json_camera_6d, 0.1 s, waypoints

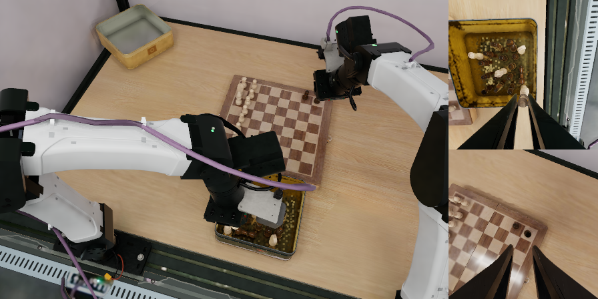R 247 -145 830, -11 6 99, 99 -12 11, 27. L 26 131 648, 21 57 79, -28 81 -51, 14. Camera 725, 0 -52 -85
{"right": {"position": [0.247, -0.145, 0.830], "rotation": [-0.126, -0.991, 0.044, 0.986, -0.121, 0.111], "gripper": 0.027}, "left": {"position": [0.026, 0.131, 0.648], "rotation": [0.936, 0.118, -0.332, -0.284, 0.810, -0.513], "gripper": 0.014}}

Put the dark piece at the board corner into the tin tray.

{"right": {"position": [0.257, -0.149, 0.831], "rotation": [-0.099, -0.994, 0.039, 0.993, -0.096, 0.069], "gripper": 0.027}, "left": {"position": [0.026, 0.131, 0.641], "rotation": [0.930, 0.099, -0.355, -0.282, 0.811, -0.513], "gripper": 0.000}}
